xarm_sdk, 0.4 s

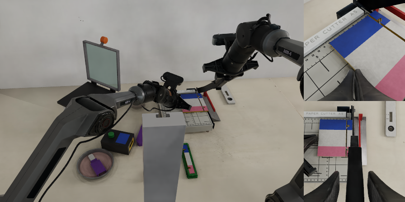R 401 -267 189, 49 0 -87, 1 -100 0, 32. L 498 -146 16, 55 -50 -67, -67 -74 0, 0. Camera -227 20 603, 78 -7 -62, -9 -100 0
right.set_servo_cartesian([401.1, -266.5, 189.0, 179.8, -29.3, 0.6])
right.set_gripper_position(275)
left.set_servo_cartesian([498.4, -146.1, 15.9, -180.0, -47.8, -42.2])
left.set_gripper_position(0)

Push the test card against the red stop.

right.set_servo_cartesian([396.3, -266.8, 187.3, 180.3, -29.8, 0.8])
right.set_gripper_position(287)
left.set_servo_cartesian([501.1, -153.4, 8.3, -180.0, -48.7, -42.3])
